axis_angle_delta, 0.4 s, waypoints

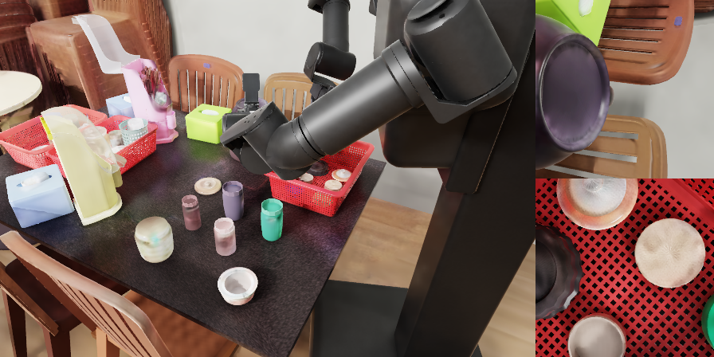R 156 -301 57, 0 0 -100, 93 36 0, 97. L 373 -313 175, 19 -92 -35, -98 -20 -1, 36. Camera 169 759 700, 12 -81 -57, -99 -14 0

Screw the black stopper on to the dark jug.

right position: 0.1 -0.1 -4.8; rotation: -0.13 -0.29 -0.95 1.1; gripper: 9.8
left position: 0.0 0.0 0.0; rotation: -0.91 -0.22 -0.34 0.1; gripper: 1.9
